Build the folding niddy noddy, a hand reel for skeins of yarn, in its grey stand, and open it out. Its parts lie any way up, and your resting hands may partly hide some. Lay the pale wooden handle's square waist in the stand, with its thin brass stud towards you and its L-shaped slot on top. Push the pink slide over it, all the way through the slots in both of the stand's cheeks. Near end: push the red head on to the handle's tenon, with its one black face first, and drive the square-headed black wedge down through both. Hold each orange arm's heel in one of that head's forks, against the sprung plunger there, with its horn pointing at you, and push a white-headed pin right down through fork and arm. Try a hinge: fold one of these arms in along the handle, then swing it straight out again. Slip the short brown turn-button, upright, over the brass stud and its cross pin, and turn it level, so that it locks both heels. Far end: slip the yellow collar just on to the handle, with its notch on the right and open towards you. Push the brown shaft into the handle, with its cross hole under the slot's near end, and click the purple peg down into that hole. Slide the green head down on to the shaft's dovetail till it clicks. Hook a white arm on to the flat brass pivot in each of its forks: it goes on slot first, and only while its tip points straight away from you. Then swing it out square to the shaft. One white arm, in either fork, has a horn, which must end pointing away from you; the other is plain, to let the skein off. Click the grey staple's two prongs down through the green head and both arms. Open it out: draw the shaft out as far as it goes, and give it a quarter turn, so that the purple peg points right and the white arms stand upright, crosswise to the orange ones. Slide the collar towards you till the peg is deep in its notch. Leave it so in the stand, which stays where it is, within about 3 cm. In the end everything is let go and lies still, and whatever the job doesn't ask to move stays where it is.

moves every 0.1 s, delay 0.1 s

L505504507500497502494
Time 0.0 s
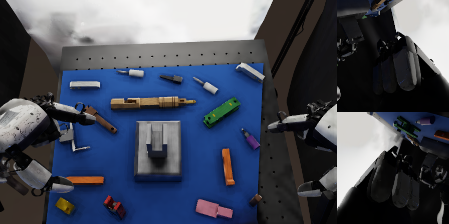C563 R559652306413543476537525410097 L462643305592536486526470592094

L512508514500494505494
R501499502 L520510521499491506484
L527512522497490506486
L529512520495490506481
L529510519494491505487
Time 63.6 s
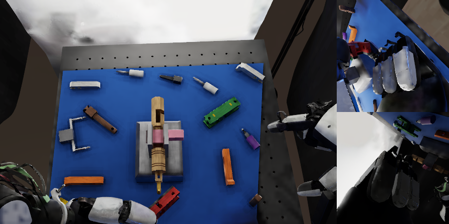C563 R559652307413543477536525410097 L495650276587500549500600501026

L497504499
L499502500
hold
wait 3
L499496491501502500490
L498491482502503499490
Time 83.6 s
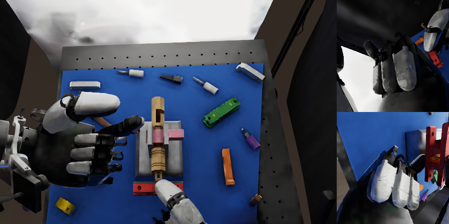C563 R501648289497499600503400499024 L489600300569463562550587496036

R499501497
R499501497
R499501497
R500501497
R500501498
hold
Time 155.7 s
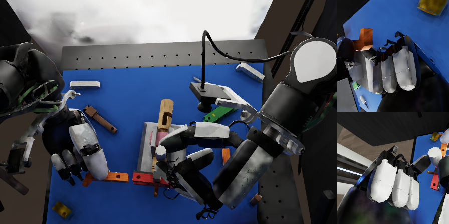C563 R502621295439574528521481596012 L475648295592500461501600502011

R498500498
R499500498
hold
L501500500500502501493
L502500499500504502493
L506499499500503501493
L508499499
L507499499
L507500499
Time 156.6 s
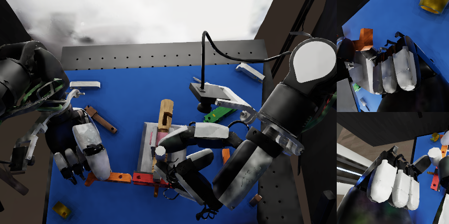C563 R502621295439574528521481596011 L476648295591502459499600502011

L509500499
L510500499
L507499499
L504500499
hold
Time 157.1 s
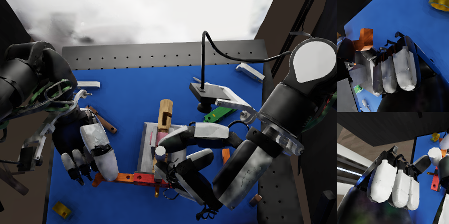C563 R502621295439574528521481596011 L479648294591501459499600501011

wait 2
L505499498501500502493
L509498497501499504493
L512497497
L516498497
L517498498
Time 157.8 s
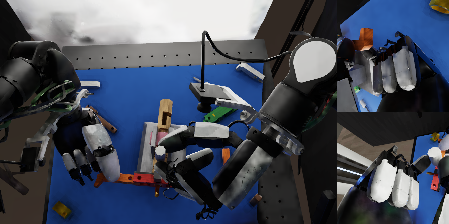C563 R502621295439574528521481596011 L480648294591507459494600502011

L518498499
L518498499499500497493
L517498499499500497493
L517499499499500497493
L517499499499500497493
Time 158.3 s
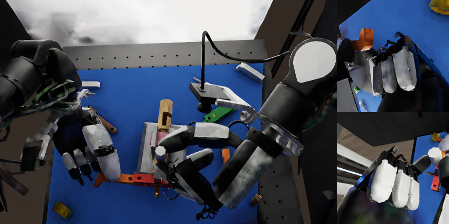C563 R502621295439574528521481596011 L480648294591508459492600502011

L517499499500500497493
L517499499500500496493
L517499499500500496493
L517499499500500497493
L515499499
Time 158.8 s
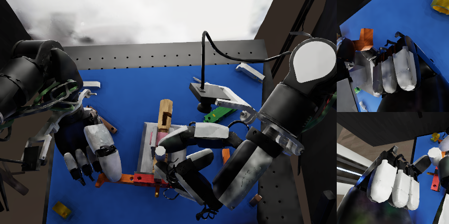C563 R502621295439574528521481596011 L481648294591507459493600502011

L513499499
L513499499
L513498499
L513498499
L512499499
L512499499
L512499499
L512498499
L511499499
L511499499
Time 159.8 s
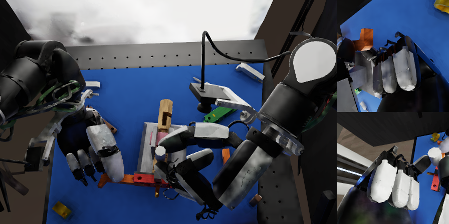C563 R502621295439574528521481596011 L482648294591507459493600502011

L510498500
L508499500
hold
hold
R492510500
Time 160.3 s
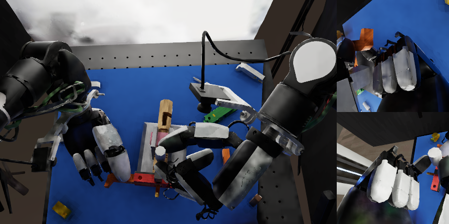C563 R502621295439574528521481596011 L484648294591506459495600502011

R484519500499499499500
R476526498
R472527497
R480524496
R489520496
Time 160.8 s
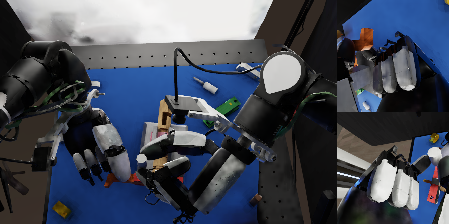C563 R493629294439574527520481596011 L484648294591506459495600502011

R496512498
R499505500
hold
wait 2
R501502501498499500490
R502504501497499500494
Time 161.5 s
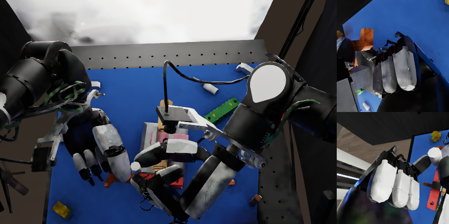C563 R492633293439575526519481596011 L484648294591506459495600502011

R502504501
R501502499
R500502500
R499504500
R499505500
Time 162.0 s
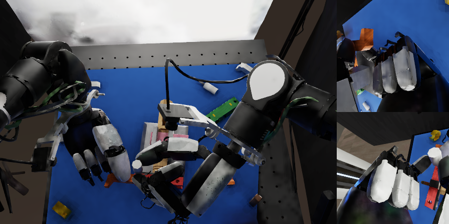C563 R492635294439575525519483597011 L484648294591506459495600502011

R500505499
R500506499
R500507500
R500508500
R500509500
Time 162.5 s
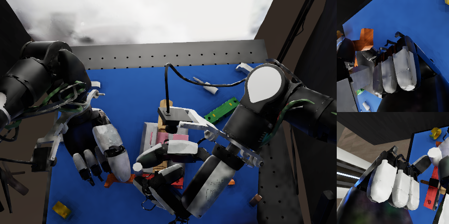C563 R492637294439575524518483597011 L484648294591506459495600502011

R501507500
R501504500
hold
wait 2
R500506500
R501512500500499500494
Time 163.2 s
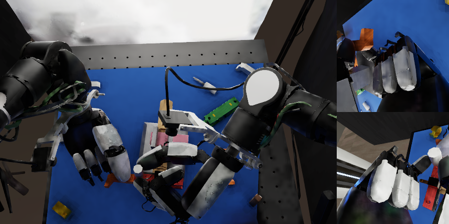C563 R492639294439575524518484597011 L484648294591506459495600502011

R501515500
R500515500
R500510500
R500508500
R500505500
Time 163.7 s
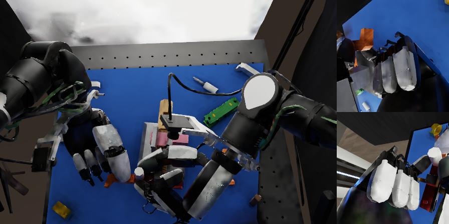C563 R492643294437574523517485597011 L484648294591506459495600502011

R500505500
R500504500
hold
hold
R500500500500501500521
R500500500500501500521
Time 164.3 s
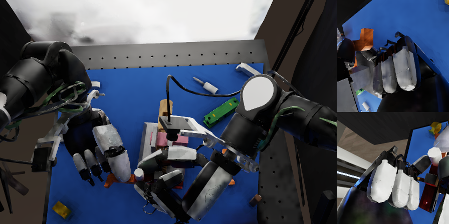C563 R492644294438575523517484597011 L484648294591506459495600502011

R500501501500500500514
R501498501500500501510
R501498500500500500507
R500498500500500500505
hold
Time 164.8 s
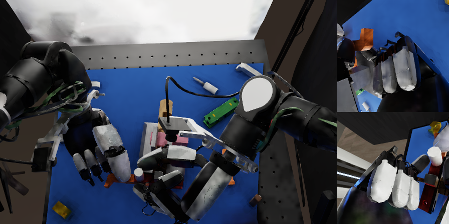C563 R492644294438575523518484597021 L484648294591506459495600502011

hold
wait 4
R504487500
R507473500
R512462507498507501505
R515458513495514502505
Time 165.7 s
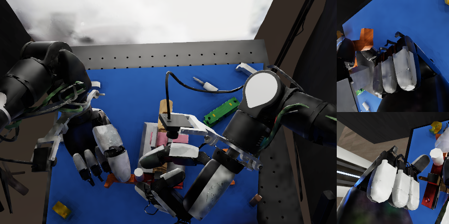C563 R494640294440576524518485597021 L484648294591506459495600502011

R519466520492523503505
R521474526490530502505
R522485527488533500505
R521491525488533500505
R518496524488533499505
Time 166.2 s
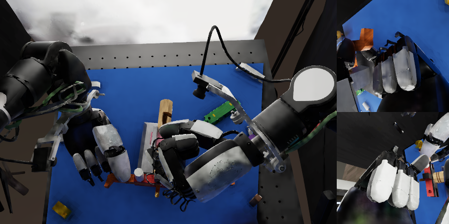C563 R500628304452581533557501582022 L484648294591506459495600502011

R517500524488533499505
R516504523488532499505
R515508522487532498500
R513511521488532498505
R510512520489532499500
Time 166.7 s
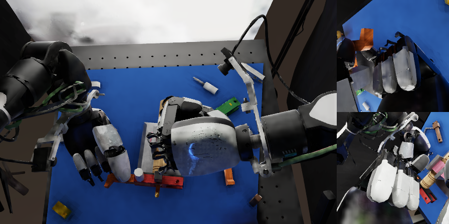C563 R507629316474590534592513537024 L484648294591506459495600502011

R509515519490532499505
R509516520491533499500
R508516520492533500505
R505516518493532501500
R504516519494533503500
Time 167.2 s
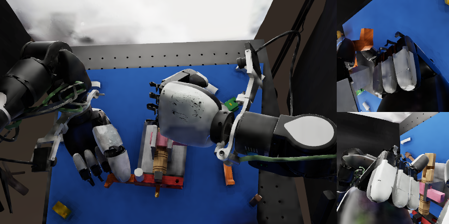C563 R514636327493596527596513477025 L484648294591506459495600502011

R502511524499532503500
R498508525501532503505
R497508522498533506505
R493509519498532508505
R491509518499531508500
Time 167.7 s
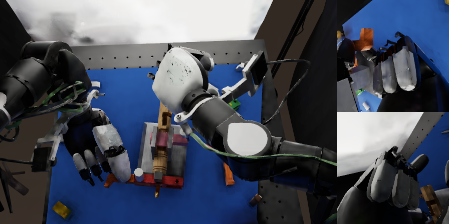C563 R518642339500597523566517427026 L484648294591506459495600502011

R492510517499532508505
R491511515498531509500
R493512513498531511500
R495512511497531511500
R499513510496531511500
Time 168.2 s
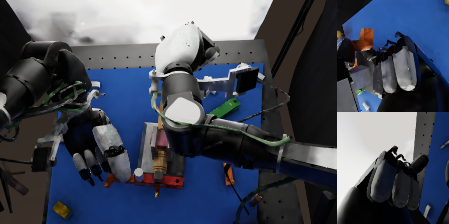C563 R519647347496598521513521403027 L484648294591506459495600502011

R501514509496531513500
R504514509496530514500
R507514508495530515500
R508513508495526515500
R508512508496522514500
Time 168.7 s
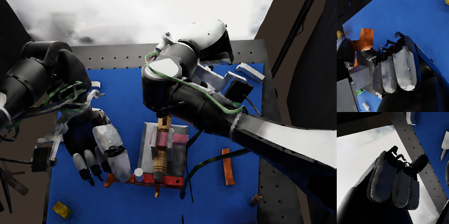C563 R523654351482597518459509409027 L484648294591506459495600502011

R507512506498516510500
R507513503498512507500
R502509500499505504500
R497504499
R497502499
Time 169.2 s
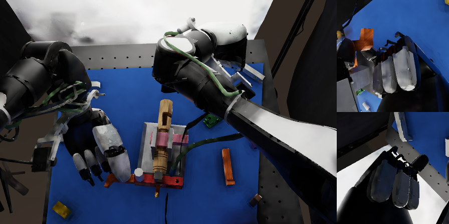C563 R527658354473594521439500421027 L484648294591506459495600502011

R499502499
R498502499
R498502499
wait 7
R501509500
R502518500
R502522499499500499500
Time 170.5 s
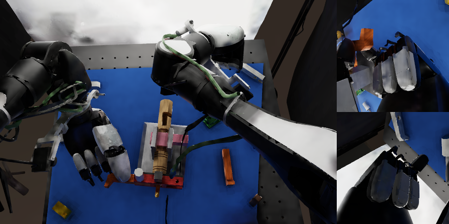C563 R526661354472594521440500420027 L484648294591506459495600502011

R501520498
R499515499
R498512500
R499507500500499499495
R500502500500499499495
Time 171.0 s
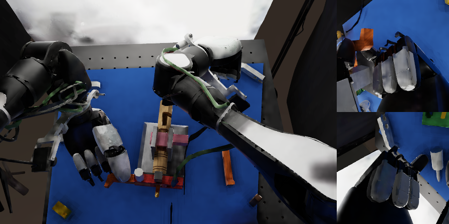C563 R526668353473594520440499420027 L484648294591506459495600502011

R500501500500500500491
R500501500500500500491
R501501500500500500491
R501500500500500500491
R501500500500500500493
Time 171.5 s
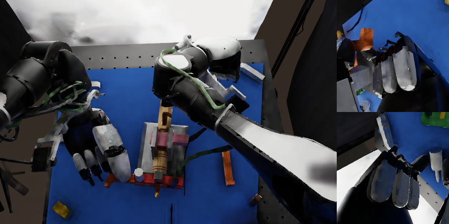C563 R526669353473594520440500420017 L484648294591506459495600502011

R501499501501500500494
R501499501501500500495
R500500500500500500495
R501500500500501500495
R501500500500501500495
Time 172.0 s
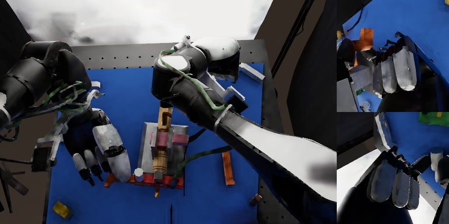C563 R525669353473594520440500420011 L484648294591506459495600502011

R501487500500500500505
R501474500
R502470501
R502469504
R503482503
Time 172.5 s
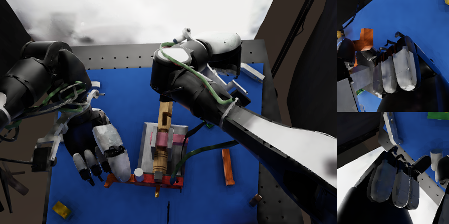C563 R525662353473594519441499419011 L484648294591506459495600502011

R502493502
R501498501
hold
hold
L499500502500500500504
L497501505
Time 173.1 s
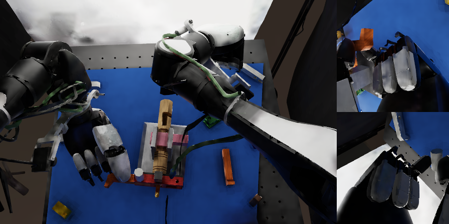C563 R526659354473594520440500420011 L484648294591506459495600502011

L504501512500498500500
L512501518500496500500
L520501517501495500500
L528502516504492500500
L526502515505492499500
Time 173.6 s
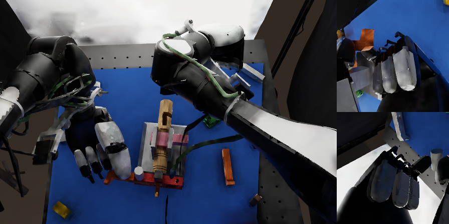C563 R526659353473594520440500420011 L485648295590505456493600497011

L523501514506494497500
L523501514506494496500
L523501514505494496500
L523500514505494496500
L522501513506494496500
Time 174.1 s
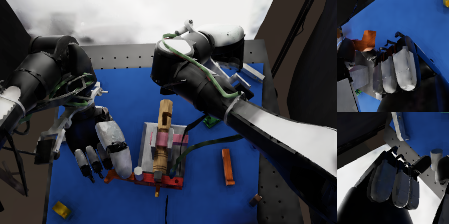C563 R526659353473594520440500420011 L485648295590507458491599496011

L522501513506494496500
L522500513505495496500
L522500513505495496500
L522501513505494496500
L522501513506494496500
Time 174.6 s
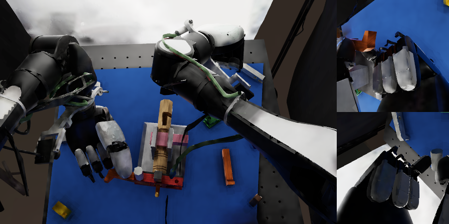C563 R526659353473594520440500420011 L485648295590507458491600497011

L522500513506494496500
L522500513505494496500
L522500513505495496500
L500500500500500500500
hold
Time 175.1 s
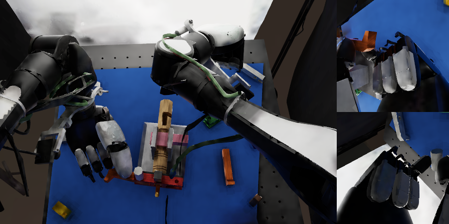C563 R526659353473594520440500420011 L485648295590507458491599497011

L504500502
L504500502
L502501500
L500502497
L500501497501498499520
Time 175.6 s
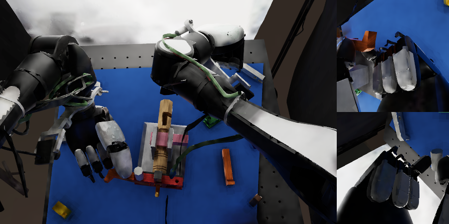C563 R526659353473594520440500420011 L485648295591507458491600497011

L500501498500499500520
L501501499500500500513
L497503499500501501508
L496503499500501501506
L496503499500501501505
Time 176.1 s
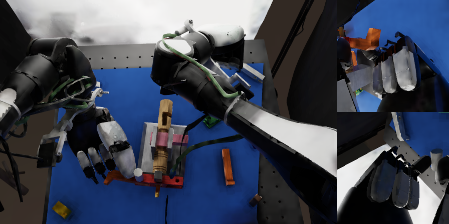C563 R526659353473594520440500420011 L486647295592506460493600498019

L497503499500500501505
L497502499500500501505
L497502500
L497501500
L498501500
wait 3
L496500501500496500500
L493500501501492500500
L492500501501489499500
L491500501501488498500
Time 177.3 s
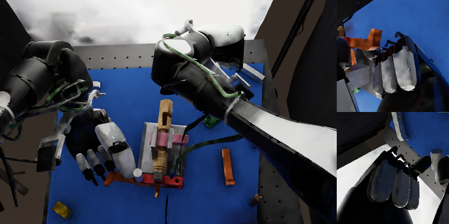C563 R526659353473594520440500420010 L486648295594506466493600497021

L491500501502488499500
L491500501502488499500
L491501500502488499500
L490501500501488499500
L490501500502489500500
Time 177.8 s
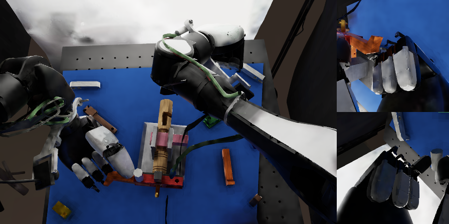C563 R526659353473594520440500420010 L486648295599502485497600498021

L490501501502488500500
L491501500502488499500
L490502500502488500500
L490502500502488500500
L490501500502488500500
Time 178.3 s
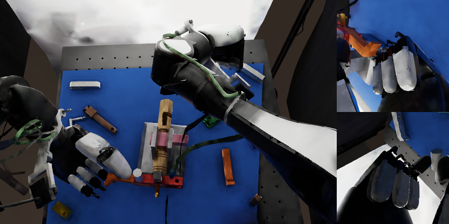C563 R526659353473594520440500420010 L484648295600500505500600499021

L491501500501489500500
L491501500501491500500
L493501501501495500495
L494501501501498501495
L495501502501499501489
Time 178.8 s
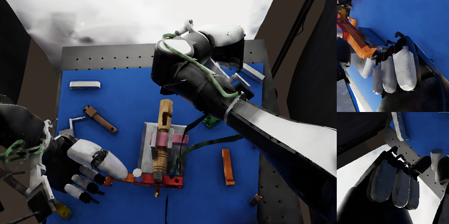C563 R526659353473594520440500420010 L483648295598498519502600500021

L496501501501499501490
L496501501501500501491
L496501501501500501493
L496501501500499501495
L498500501500500500495
